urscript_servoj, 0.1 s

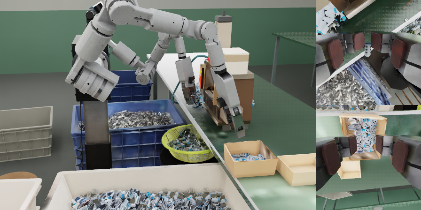R joints 57 65 -63 -83 -39 -56 21, 594 -517 174, 34 8 -94, 0 100 8, 52. L joints -140 -97 130 -101 -32 125 -26, 572 177 49, 21 -15 -97, -57 -82 0, 17. Camera 84 -1769 769, 13 93 -34, 99 -14 0
servoj([0.9882, 1.1282, -1.1018, -1.4492, -0.6863, -0.9824, 0.3695]) # right
rq_move(123) # right
servoj([-2.4456, -1.6921, 2.2626, -1.7607, -0.5588, 2.1825, -0.4538]) # left
rq_move(211) # left

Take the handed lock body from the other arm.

rq_move(121) # right
servoj([-2.4566, -1.7251, 2.2605, -1.7436, -0.5483, 2.1891, -0.5151]) # left
rq_move(212) # left
